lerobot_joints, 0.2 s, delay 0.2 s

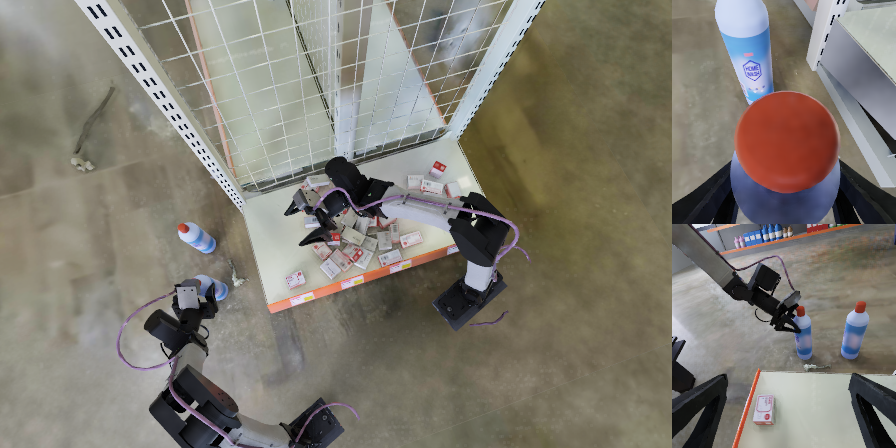R joints 20 110 75 5 -57 -17, 408 -9 225, 15 95 -28, 97 -20 -16, 89. L joints 11 126 61 20 39 29, 491 302 29, 67 -51 -54, -59 -81 3, 58. Camera 145 73 1075, 23 -18 -95, -62 -79 0
{"right_j1.pos": 20.3, "right_j2.pos": 110.0, "right_j3.pos": 74.8, "right_j4.pos": 4.7, "right_j5.pos": -56.9, "right_j6.pos": -16.5, "right_grip.pos": 99, "left_j1.pos": 11.3, "left_j2.pos": 125.6, "left_j3.pos": 61.1, "left_j4.pos": 20.1, "left_j5.pos": 39.2, "left_j6.pos": 29.5, "left_grip.pos": 64}

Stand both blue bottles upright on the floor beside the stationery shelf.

{"right_j1.pos": 19.9, "right_j2.pos": 109.7, "right_j3.pos": 73.7, "right_j4.pos": 1.5, "right_j5.pos": -57.3, "right_j6.pos": -16.8, "right_grip.pos": 100, "left_j1.pos": 12.3, "left_j2.pos": 125.6, "left_j3.pos": 60.3, "left_j4.pos": 20.9, "left_j5.pos": 38.6, "left_j6.pos": 30.3, "left_grip.pos": 20}
